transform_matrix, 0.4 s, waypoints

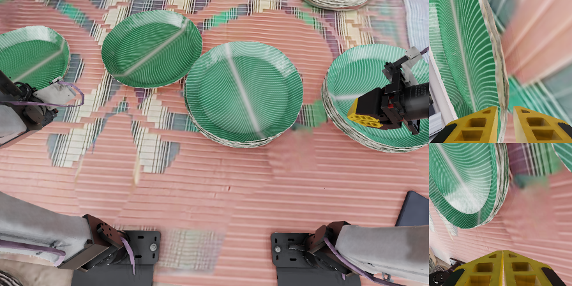R 266 -281 166, 20 56 -81, -28 -76 -59, 0. L 368 502 44, 60 50 -63, -48 -40 -78, 12. Camera 57 -7 557, 35 2 -94, 1 -100 -2
right matrix: 0.940 -0.278 0.197 0.266 -0.340 -0.758 0.556 -0.281 -0.005 -0.590 -0.807 0.166; gripper: 0.000
left matrix: 0.639 -0.481 0.600 0.368 -0.769 -0.399 0.499 0.502 -0.001 -0.780 -0.625 0.044; gripper: 0.012

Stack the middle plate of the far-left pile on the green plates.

right matrix: 0.941 -0.280 0.189 0.266 -0.337 -0.760 0.556 -0.280 -0.012 -0.587 -0.809 0.167
left matrix: 0.635 -0.486 0.601 0.377 -0.773 -0.398 0.495 0.508 -0.002 -0.778 -0.628 0.041
